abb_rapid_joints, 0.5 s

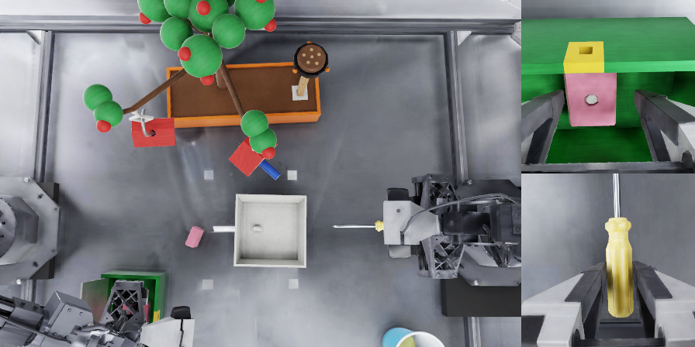R joints -2 -38 52 0 59 -2, 8 -249 161, -1 28 -96, 100 1 0, 18. L joints -31 6 36 -3 52 -27, -161 210 47, 0 7 -100, -100 4 1, 51. Camera -6 -5 883, 14 -2 -99, 0 -100 2
T_ROB_R: MoveAbsJ [-2.3,-37.6,51.9,0.1,59.0,-2.4], vmax, fine, tool0;
T_ROB_R: g_MoveTo 17.8;
T_ROB_L: MoveAbsJ [-31.2,5.5,36.1,-2.5,51.6,-26.6], vmax, fine, tool0;
T_ROB_L: g_MoveTo 50.9;

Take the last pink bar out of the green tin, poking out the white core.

T_ROB_R: g_MoveTo 3.2;
T_ROB_L: MoveAbsJ [-30.6,7.9,37.9,-2.8,48.3,-25.7], vmax, fine, tool0;
T_ROB_L: g_MoveTo 52.2;
